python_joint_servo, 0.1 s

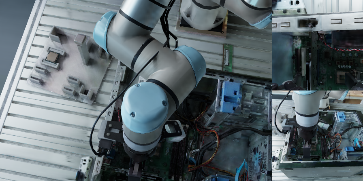R joints 62 -77 116 -134 -86 -117, 539 -116 104, 14 1 -99, -99 0 -14, 87. Camera 667 -99 896, -37 -7 -93, -19 98 0
arm.servo_j([1.080, -1.351, 2.017, -2.346, -1.505, -2.045])
arm.gripper.move(0.087)

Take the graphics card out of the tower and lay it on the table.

arm.servo_j([1.098, -1.294, 2.000, -2.352, -1.532, -2.029])
arm.gripper.move(0.088)
